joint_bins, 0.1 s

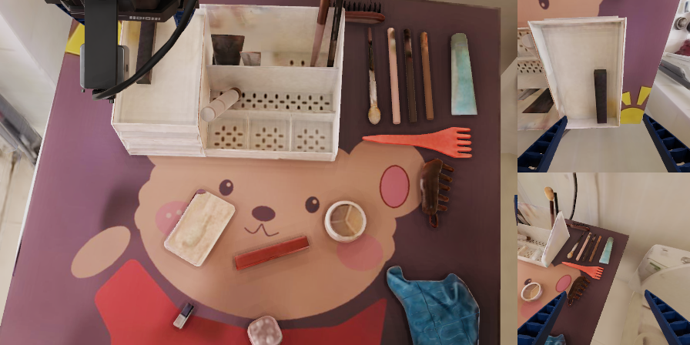R joints 18 -23 -33 -143 124 -71 71, 339 -320 170, 78 20 -59, 27 -96 4, 101. L joints -99 36 -88 -47 -78 -75 59, 542 135 153, 10 0 -99, 3 100 0, 95. Camera 159 -6 802, 30 0 -95, 0 -100 0

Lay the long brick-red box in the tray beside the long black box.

128 128 128 128 128 128 128 255 128 128 128 128 128 128 128 254
